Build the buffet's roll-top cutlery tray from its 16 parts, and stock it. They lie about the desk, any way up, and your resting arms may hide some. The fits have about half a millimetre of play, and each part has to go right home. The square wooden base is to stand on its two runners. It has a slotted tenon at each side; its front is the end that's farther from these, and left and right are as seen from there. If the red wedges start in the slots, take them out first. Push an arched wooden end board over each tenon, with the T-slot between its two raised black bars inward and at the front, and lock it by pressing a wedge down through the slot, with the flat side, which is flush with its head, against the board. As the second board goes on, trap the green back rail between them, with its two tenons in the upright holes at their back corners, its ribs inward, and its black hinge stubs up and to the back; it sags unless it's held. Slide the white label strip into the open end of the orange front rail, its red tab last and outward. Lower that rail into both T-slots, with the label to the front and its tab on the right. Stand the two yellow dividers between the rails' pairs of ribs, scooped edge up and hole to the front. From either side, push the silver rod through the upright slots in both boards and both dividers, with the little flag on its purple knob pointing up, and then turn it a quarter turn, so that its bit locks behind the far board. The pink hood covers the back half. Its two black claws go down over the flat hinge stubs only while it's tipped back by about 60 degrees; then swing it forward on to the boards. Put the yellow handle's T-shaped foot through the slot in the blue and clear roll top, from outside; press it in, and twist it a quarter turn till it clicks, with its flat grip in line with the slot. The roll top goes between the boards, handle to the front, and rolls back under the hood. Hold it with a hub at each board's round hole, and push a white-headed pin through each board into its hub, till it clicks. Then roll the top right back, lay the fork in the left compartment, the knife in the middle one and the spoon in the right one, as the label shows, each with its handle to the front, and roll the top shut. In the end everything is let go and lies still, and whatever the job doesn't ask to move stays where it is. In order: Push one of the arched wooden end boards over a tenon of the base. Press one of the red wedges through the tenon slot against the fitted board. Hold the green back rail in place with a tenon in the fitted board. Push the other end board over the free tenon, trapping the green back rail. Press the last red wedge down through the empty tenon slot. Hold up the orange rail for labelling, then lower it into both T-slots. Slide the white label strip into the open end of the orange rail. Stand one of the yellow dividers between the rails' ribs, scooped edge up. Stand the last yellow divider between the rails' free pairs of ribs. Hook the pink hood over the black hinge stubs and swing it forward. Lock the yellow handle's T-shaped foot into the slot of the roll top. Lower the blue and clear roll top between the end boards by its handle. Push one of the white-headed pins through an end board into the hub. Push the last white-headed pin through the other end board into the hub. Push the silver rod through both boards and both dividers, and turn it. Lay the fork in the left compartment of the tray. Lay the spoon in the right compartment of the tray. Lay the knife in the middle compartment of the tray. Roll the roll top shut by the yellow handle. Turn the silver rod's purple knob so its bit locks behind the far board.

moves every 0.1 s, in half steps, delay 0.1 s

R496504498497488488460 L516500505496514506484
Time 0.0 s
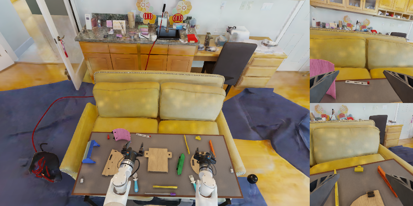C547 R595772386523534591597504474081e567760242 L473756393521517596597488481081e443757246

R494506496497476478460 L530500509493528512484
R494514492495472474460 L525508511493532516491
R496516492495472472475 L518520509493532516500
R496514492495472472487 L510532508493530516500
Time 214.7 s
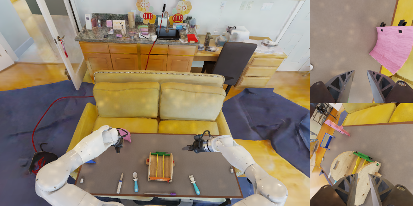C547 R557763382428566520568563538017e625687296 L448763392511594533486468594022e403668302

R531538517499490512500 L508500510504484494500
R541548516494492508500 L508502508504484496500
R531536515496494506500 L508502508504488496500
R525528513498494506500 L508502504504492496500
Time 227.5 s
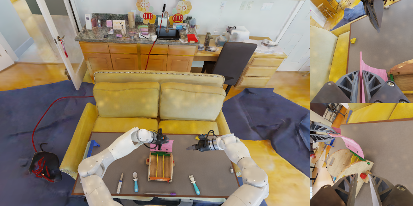C547 R565772386420559512558570542017e618693308 L532765401571565526496541409003e423712326

L498514502
L500516500
L500516500
L500516502
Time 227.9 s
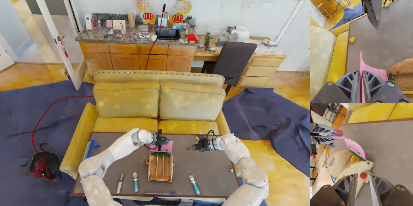C547 R565772386420559512558570542017e618693308 L532767401572565526496541409003e424713326

L500518502
L498518500
L496516498
L496516498
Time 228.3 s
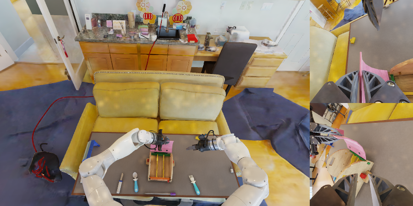C547 R565772386420559512558570542017e618693308 L533768401572564526496542409003e424713326

L496516498
L496516496
L496516496
L496516496
L496514496
L496514496
L496514496
L496514496
L496514496
L496516496
L496514498
L496510496
L496504496
L496500498
L494494500
L494496502
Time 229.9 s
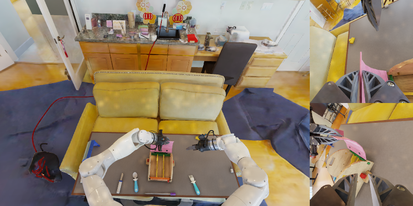C547 R565772386420559512558570542017e618693308 L533768400572565526495541409003e424713326

L494498502
L496498502
L496498502
L496498502
L496498502
L496500504
L496500504
L496500502
L496500502
L496500504
L496500504
L496500504
L496502502500500498498
L494506502
L494510502498500496498
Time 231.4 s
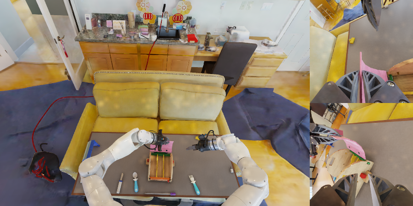C547 R565772386420559512558570542017e618693308 L533768400572564525495541409003e424713326

L494510502
L496510502
L498510500
L498508500
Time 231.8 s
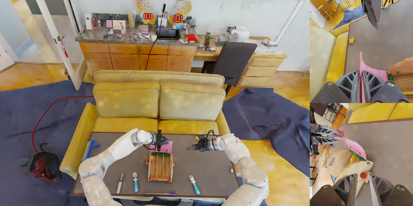C547 R565772386420559512558570542017e618693308 L532769401573563525496540409003e423714326

L498506500
L498504500
L498504500
L500504500
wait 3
L500500494506502500498
L501498486512502499498
L501498478518500499498
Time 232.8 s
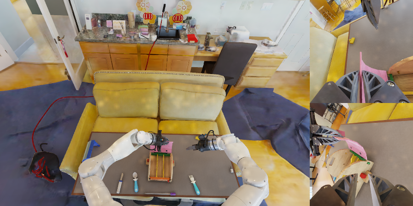C547 R565772386420559512558570542017e618693308 L532769400573562526496543410003e422715325

L501498472522500499498
L501498468526500499498
L500500464526500499498
L498502462526502497498
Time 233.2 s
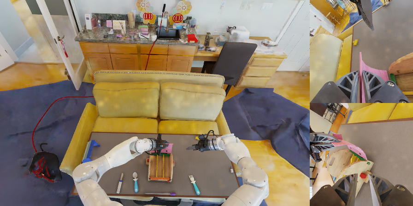C547 R565772386420559512558570542017e618693308 L532768396574556537497558419003e416716319

L498502462528502499498
L500506460530500499498
L498508458530500499498
L498510458530500499498
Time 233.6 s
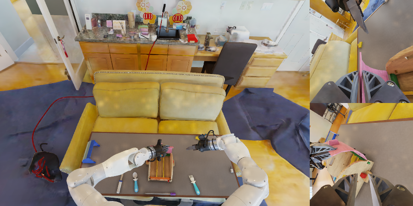C547 R565772386420559512558570542017e618693308 L532769389575546548497575434003e411718312

L498512460530500499498
L498514460532500499498
L498516460532500499498
L498518464528500497498
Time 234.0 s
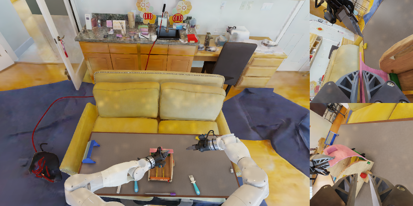C547 R565772386420559512558570542017e618693308 L531771382575532558498589454003e408721307

L499518468526500497498e501528476
L499518474524500499498
L499516478520500499498
L499510488512500499498
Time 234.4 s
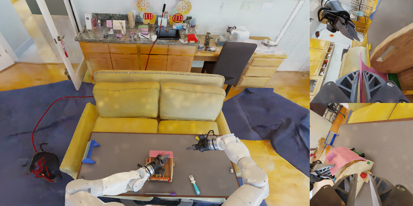C547 R565772386420559512558570542017e618693308 L531774375576519563499596472003e408726303

L500510490510500500498
L500510490512500499498
L500510490510500500498
L500508492510500500498
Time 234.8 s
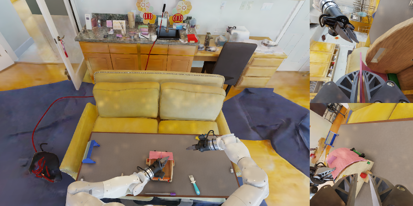C547 R565772386420559512558570542017e618693308 L531776373576513564500598481003e409728302

L500510492512500499498
L500510492510498500498
L500508494508498500498
L500504498
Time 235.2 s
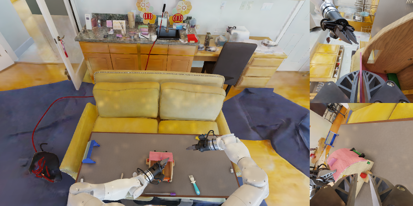C547 R565772386420559512558570542017e618693308 L531777371576507565500599489003e411731301

L500504500
L500504500
L500504498
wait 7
L500502500500500500514
L500502500500500500513
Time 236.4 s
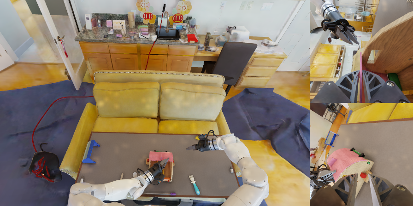C547 R565772386420559512558570542017e618693308 L531777371575506565500600490004e411731301

L500502500500500500509
L502494502
L502492502
L502492502
L496490490
L491488480
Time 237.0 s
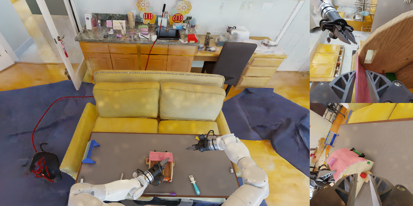C547 R565772386420559512558570542017e618693308 L530779371575507565500599490015e411731300

L480484459
L471478443
R511510514506512492540 L472456465497502512510
R523522525511524483540 L476432495495504524510
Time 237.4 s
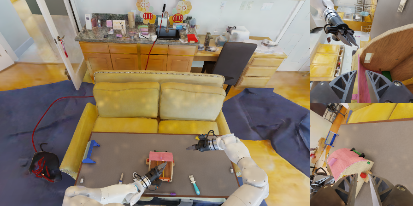C547 R566773387421560514560569541024e619693307 L525778362575511565497599488017e406727297

R517512517508518490533 L486426511501504516506
R511508516508514490514 L489430513501502518500
R519516525511520485505 L483428513497504526500
R517512519510518490500 L487422515501504520500
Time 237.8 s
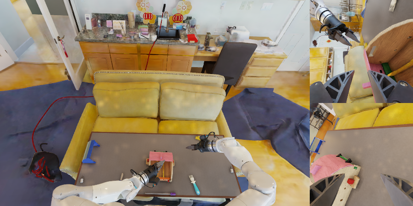C547 R571777392431567529572559536063e623692301 L521768363573527563479596483024e399715294

R513512515508516490500 L489430529501504518500
R517514519509518488500 L488436543497502520500
R519514519509518488500 L486424553501502520500
R519516521509520488500 L480424541501504524500
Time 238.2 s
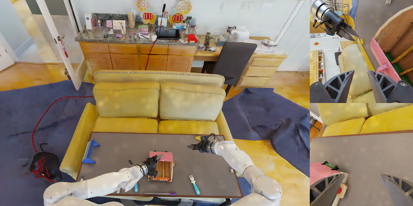C547 R575781396442570542582550529063e625692296 L517758369568541560463591479024e396706294

R521520521511522485500 L470424537501504528500
R517518513507518488500 L473432529501504522500
R517520515507518488500 L463440518501504522500
R521520523511522485500 L446448508497504528500
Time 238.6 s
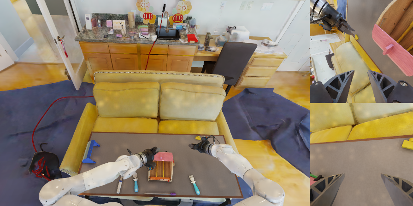C547 R579784401457572555590539520063e627693294 L510748374560556557446581477024e396700295

R517520513507516488500 L456452508501502522500
R517520513507516488500 L452460504501502522500
R523522523511522485500e496522504 L440474493497504528500
R511522512506516490500e496520504 L450472498501502522500e498496492
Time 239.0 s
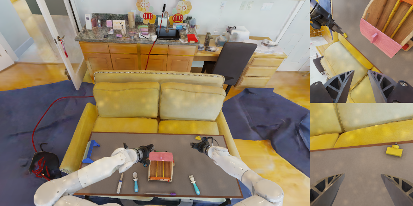C547 R585788406473571566596528509063e626695294 L499743373549569553431568475024e395696294

R513522513507518488500 L450480504499502524500e500500502
R523520525511524483500 L438488507497504530500
R511522514505516488500 L455484512499504522500
R513522513507516488500 L455484518499504520500
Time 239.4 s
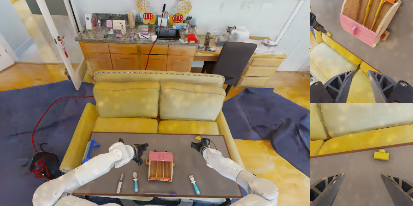C547 R589792410490568573598518496063e625698297 L487742373536579549419553474024e395695294

R525522521511522485500 L443488523497504526500
R517526513505516488500 L449486524499502522500
R519524515505516488500 L453486522499504522500
R527522523511522483500 L441490523497504528500
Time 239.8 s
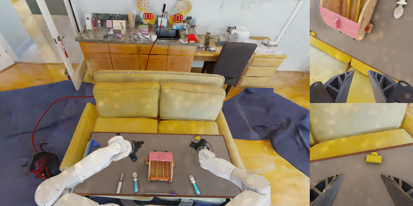C547 R592795414506563577598510484063e621702303 L476742376522586546411537474024e397694298

R519524515507518486500 L453490522497502522500
R519530523506514490500 L451490522497502524500
R528532537506514490500 L441490525495504528500
R523528531504512492500 L453490522497504522500
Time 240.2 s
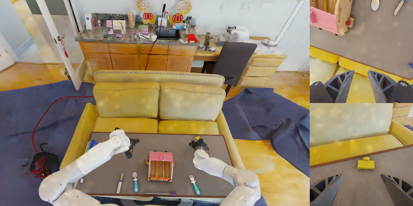C547 R596800419521557579596502473063e615707309 L464742380506591541405517474024e399693302

R513512513502506496500e484524507 L451490522497504522500e506452508
R506504502e498514496 L439492523497504530500
R504502498 L447494520497502524500
R506500500 L447496518495502524500
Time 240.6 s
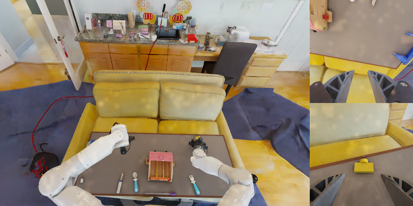C547 R598803422525556579595500469063e611711312 L452741384490592538403499476024e401685305

R506500500 L437494523495504530500
R506500500 L447492518497504526500
R504502500 L447494518495502524500
R504502500 L437492523495504528500
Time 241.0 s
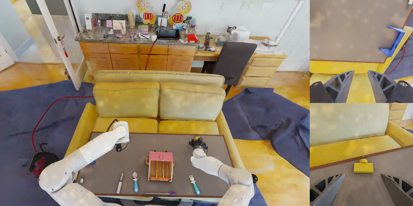C547 R598803422526556579595500469063e611711312 L441741387473590535404480478024e404676307

L447492520497502524500
L449500518495502524500e521468513
L439502525495504530500
L449502520497504524500
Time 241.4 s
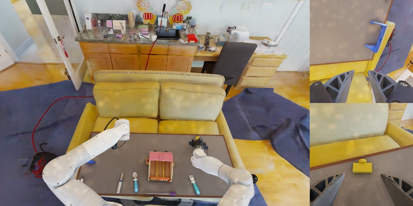C547 R599803422526556579595500469063e611711312 L428742391457585531410461481024e408670310

L457516516495504524500
L451528518493504530500e533480529
L459528514493504524500e533476525
L463532514495502524500
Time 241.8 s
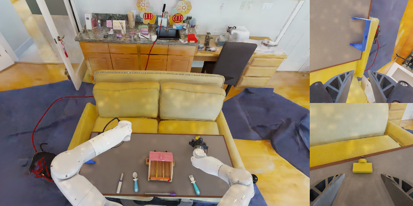C547 R599803422526556579595500469063e611711312 L418746394442576529419444485024e412669315

L465544516495504528500
L476544509493504524500
L480546507495502524500e556496543
L480554511495504528500e573502555
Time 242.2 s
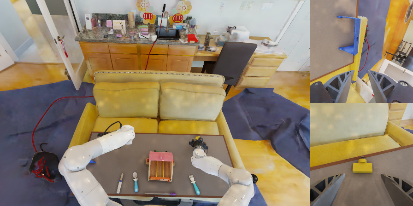C547 R599803422526556579595500469063e611711312 L411755396430566527430430488024e419670322

L480548507493504524500
L482550507493502524500
L482556511495504530500e574544551
L488552507495504524500e574534543
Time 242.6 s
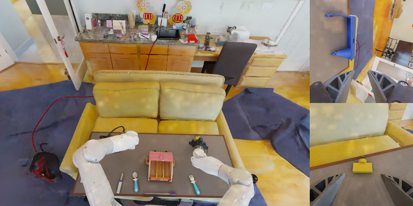C547 R599803422526556579595500469063e611711312 L407766397418552526445417492024e431674331

L482546509493504524500
L480548511495502526500
L484552507493502524500
L484536511497502516500e557544515
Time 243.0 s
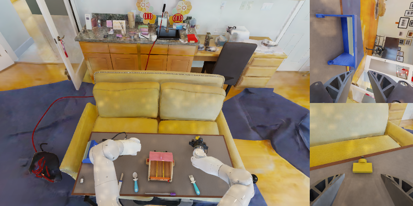C547 R599803422526556579595500469063e611711312 L403776398411537525461408497024e444686338

L482524511498502510500e551524512
L481512513498502508500
L484514507498502506500
L492514506
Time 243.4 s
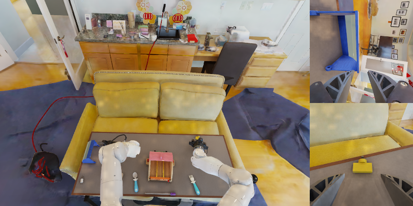C547 R599803422526556579595500469063e611711312 L399781400408530525469405499024e452693341

L494512506498502502500e530512503
L494510506498500504500e534512504
L494506508
L492510504500502504500
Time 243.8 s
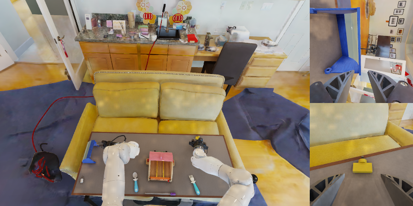C547 R599803422526556579595500469063e611711312 L397784400407527525472404499024e456696341

L498508504
L502504502
L504500504e514496501
L504500504e514496501
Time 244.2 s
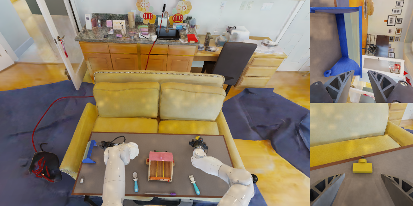C547 R599803422526556579595500469063e611711312 L395785400407526526473404500024e456699341

L504496506
L504498504
L506500504
L506500504
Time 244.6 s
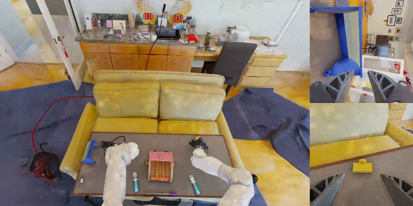C547 R599803422526556579595500469063e611711312 L395785401407525526474404500024e458699341

L504500504
L504500502
L504500502
L504500502
L504500502
L504500502
L504502502
L504502502
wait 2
R507512518 L478506509
R516524537502502500500 L455512514
R518526537 L444510511
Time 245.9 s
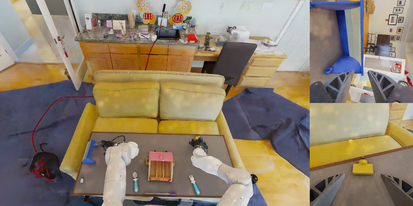C547 R599804425526555579595500469063e610712313 L394786403407527527472404500024e457699341

R515524531 L452510508
R511518524 L468506505
R509512518 L474504501
R506508510 L484502501
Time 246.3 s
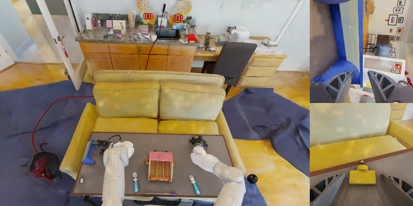C547 R602809431526555579595500468063e604716316 L386788404407526527472404500024e454703340

R502504504 L488502499
R498502500500500500460 L494502500498500500476
R498502500500500500460 L494500498498500500476
R498502500500500500460 L494498498500500500488
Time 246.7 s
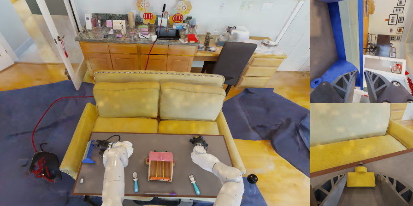C547 R603809432527555579595500468047e603717317 L385788405407527527472404500009e454704340

R498502500500500500460 L496500496
R498502500500500500460 L496500496
R498502500500500500460 L496500496
R498482498 L496482496
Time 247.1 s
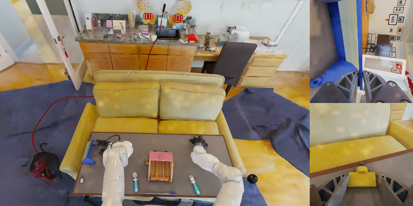C547 R603809432527555579595500468044e604717317 L385788405407527527472404500005e454702340

R498464498 L498464496
R500440502 L498442502
R498432502 L498432500
R498454502e521484487 L496456500
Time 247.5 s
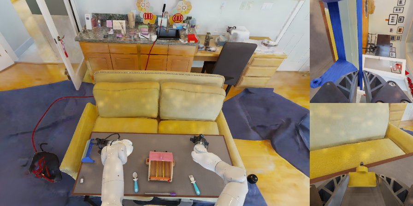C547 R603802431527555579595500468044e607713316 L385780404408527527472404500005e453696341

R498482502e510502492 L496484498
L496500496
L496498498
L498498500
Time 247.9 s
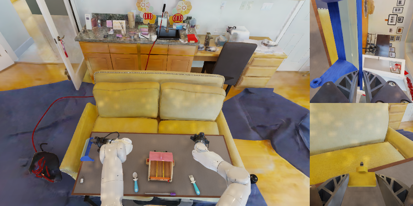C547 R602798432526555579595500468044e609711314 L385777404407527527472404500005e452691341

L498498500
L496496500
L496496500
L498498500
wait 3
L498498500
R486474497496490504490 L497494486504492496496
R474446491492480508490 L499492472508482490496
R470424495494478510490 L503490470509480486496
R456432492494478510490 L507490470509480486496
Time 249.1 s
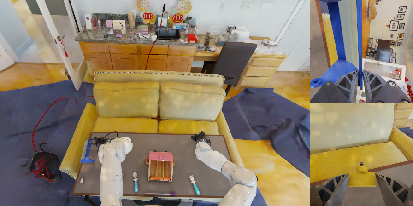C547 R600792430518559579597502477044e614707311 L384776400407530520468405495005e451689340

R448438490494478510490 L507490468509480486496
R446442490494476510490 L507492470509480486496
R468460495498486506490e513490483 L503496482506488492496
R466464494498488506490e511496485 L505496484506488492496e508482500
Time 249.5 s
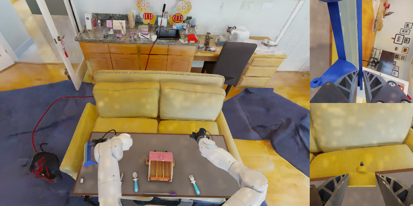C547 R590781427502563578599507492044e619700306 L385774394408538509461409484005e449683339

R447466484492480508490 L509494472508482490496e508474498
R439452487492476510490 L509486474512482489496
R464464496498488506490 L505492484506490494496
R464468494498488506490 L507494482506488492496
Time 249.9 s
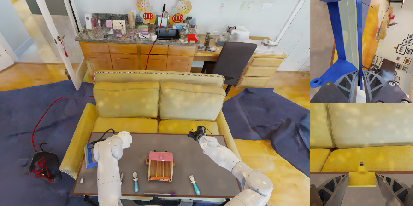C547 R581774424489566574599512504044e621698303 L386773389410544501457413475005e449679339

R447466484492480508490 L513494473507482488496
R439450487494478510490 L515490471509478488496e502472494
R462466496498488508490 L509494484506488494496e514482499
R462470494496486506490 L507492486506490496496
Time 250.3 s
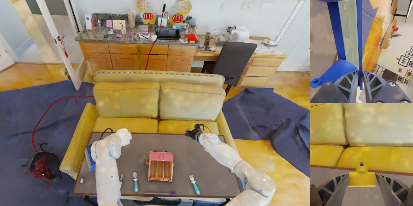C547 R572768422477568569597517515044e622695303 L389772384414551493455418465005e447675338

R449466486492480508490 L513492475508482490496
R437450489494478510490e496498506 L517490471509478488496
R462468494498486506490e498504504 L511494485508488494496
R460470494496486506490 L513496483506488494496e512482497
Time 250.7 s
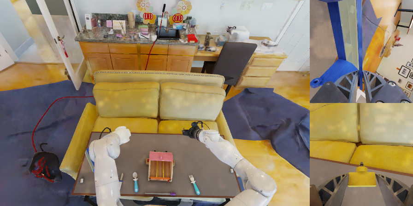C547 R563761419465570563594523526044e621694304 L391771379418556486455423456005e447672336

R449468484492480508490 L519494475506482490496e512478495
R437450489494478510490 L519486477510480490496
R464468496498488506490 L511490485506488494496
R486486501521464477490 L519492479506482492496
